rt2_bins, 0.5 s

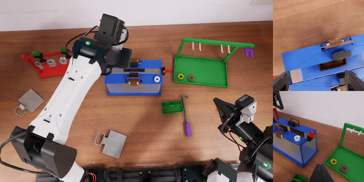R 231 -236 253, 85 48 -20, 50 -87 1, 0. L 424 81 226, 47 -15 -87, -26 -97 3, 63. Camera 72 27 797, 35 -1 -94, -4 -100 0

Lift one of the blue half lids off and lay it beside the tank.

0 128 128 128 128 128 128 255 134 95 123 123 120 154 78
